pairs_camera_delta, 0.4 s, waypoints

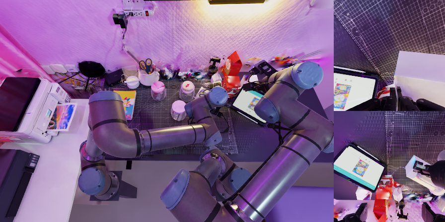R 405 -102 790, 4 -1 100, -100 -1 4, 87. L 311 -48 1015, 32 5 95, -87 -39 31, 4. Camera 1090, -2 -48 -88

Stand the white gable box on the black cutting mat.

L: position x=+11 y=+15 z=+30 rotation rx=-0.1 ry=-0.1 rz=+0.1
